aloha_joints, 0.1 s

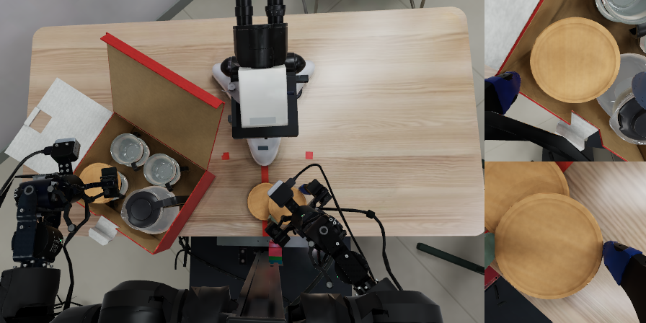R joints -16 22 -31 100 6 9 -40, 162 -49 44, 30 32 -90, 71 -70 -1, 93. L joints 21 -67 -14 92 -66 4 65, 205 390 157, 20 6 -98, 11 -99 -4, 100. Camera 143 -4 926, 14 7 -99, 1 -100 -7
[0.369, -1.165, -0.253, 1.600, -1.144, 0.074, 1.129, 1.00, -0.285, 0.383, -0.547, 1.746, 0.097, 0.150, -0.690, 0.93]

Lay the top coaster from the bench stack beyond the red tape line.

[0.369, -1.165, -0.253, 1.600, -1.144, 0.074, 1.129, 1.00, -0.343, 0.504, -0.464, 1.767, 0.171, 0.203, -0.613, 0.84]
